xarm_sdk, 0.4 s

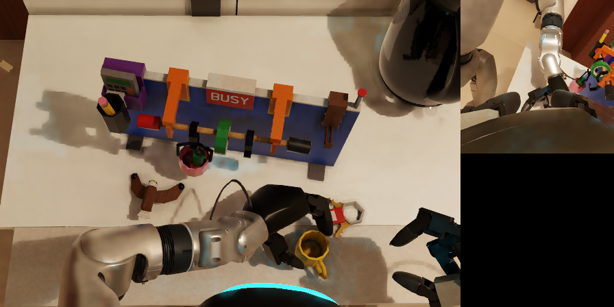R 199 -170 189, -6 94 -33, 88 21 44, 32, tips -30 63 127, -28 102 123, -56 44 54. L 247 -91 33, -38 -59 -71, 84 -55 2, 53, tips 9 54 133, 6 115 136, 43 41 59. Camera 16 30 871, 40 2 -92, 10 -100 2
right.set_servo_cartesian([199.5, -169.9, 189.0, 126.8, -57.0, 151.6])
right.set_gripper_position(283)
right.move_thumb(-30.3, 63.2, 126.9)
right.move_index(-27.6, 102.5, 122.5)
right.move_middle(-56.1, 44.3, 53.9)
left.set_servo_cartesian([246.9, -90.7, 32.5, 178.7, 44.7, 55.9])
left.set_gripper_position(448)
left.move_thumb(8.7, 53.6, 132.6)
left.move_index(6.3, 114.6, 136.3)
left.move_middle(43.0, 40.9, 58.8)

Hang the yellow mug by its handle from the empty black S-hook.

right.set_servo_cartesian([199.5, -169.7, 189.2, 126.6, -57.0, 151.8])
right.set_gripper_position(267)
right.move_thumb(-30.3, 63.3, 126.9)
right.move_index(-27.4, 101.8, 122.4)
left.set_servo_cartesian([244.0, -90.1, 24.5, 178.7, 44.3, 55.6])
left.set_gripper_position(258)
left.move_thumb(7.9, 59.6, 132.1)
left.move_index(5.4, 110.4, 135.8)
left.move_middle(43.0, 41.0, 58.7)
